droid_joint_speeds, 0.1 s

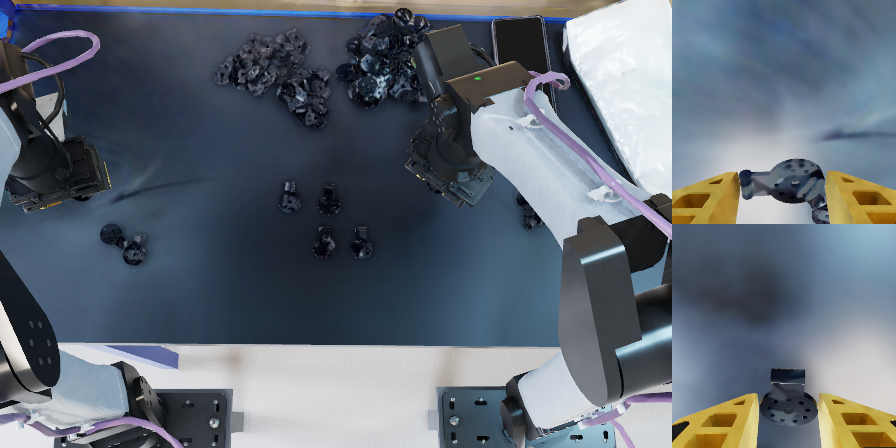R joints 18 98 64 -53 0 57, 290 -134 55, 5 3 -100, -63 -77 -5, 27. L joints 18 95 62 -53 0 1, 279 321 60, 6 2 -100, 30 -96 0, 40. Camera 1 -4 854, 28 0 -96, -1 -100 0

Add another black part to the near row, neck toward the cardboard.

[0.42, 0.18, 0.20, -0.01, 0.00, -0.23, 0.84, -0.22, 0.03, 0.02, -0.02, -0.02, 0.43, 0.70]
